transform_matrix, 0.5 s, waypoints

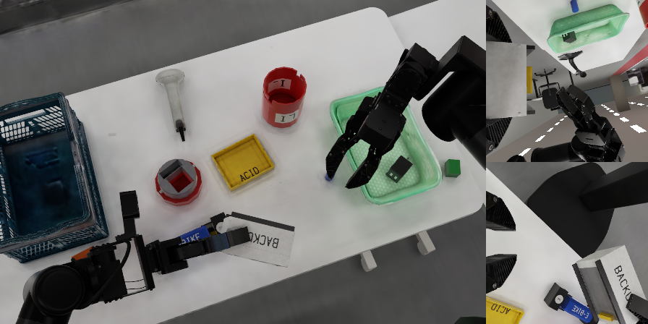R 375 -307 248, -28 44 -85, 78 62 7, 27. L 337 -95 228, -4 -99 -11, -25 -10 96, 72. Camera 129 -21 1166, 34 -12 -93, -34 -94 0
right matrix: -0.564 0.778 -0.277 0.375 0.643 0.624 0.444 -0.307 0.518 0.072 -0.852 0.248; gripper: 0.027
left matrix: 0.968 -0.249 -0.038 0.337 -0.063 -0.095 -0.993 -0.095 0.244 0.964 -0.108 0.228; gripper: 0.072

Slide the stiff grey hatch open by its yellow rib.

right matrix: -0.527 0.752 -0.397 0.368 0.471 0.647 0.600 -0.246 0.708 0.129 -0.695 0.282
left matrix: 0.903 -0.384 -0.193 0.317 -0.166 0.103 -0.981 -0.116 0.397 0.918 0.030 0.253; gripper: 0.031
